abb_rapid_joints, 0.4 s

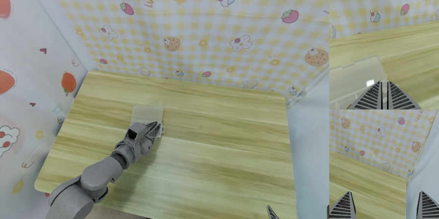R joints -155 1 6 -168 -16 -24 13, 370 -246 202, 94 3 -33, 13 -95 28, 118. L joints 79 40 14 -115 -45 54 5, 620 157 35, 71 -33 -62, -42 -91 0, 9. Camera 391 56 707, 41 10 -91, 10 -99 -7
T_ROB_R: MoveAbsJ [-154.9,0.8,5.7,-168.4,-15.5,-24.3,13.0], vmax, fine, tool0;
T_ROB_R: g_MoveTo 118.3;
T_ROB_L: MoveAbsJ [79.0,39.7,14.1,-115.2,-44.7,53.8,5.1], vmax, fine, tool0;
T_ROB_L: g_MoveTo 9.3;

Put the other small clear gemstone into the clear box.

T_ROB_L: MoveAbsJ [79.0,39.6,14.2,-115.2,-44.7,53.9,5.2], vmax, fine, tool0;
T_ROB_L: g_MoveTo 24.3;
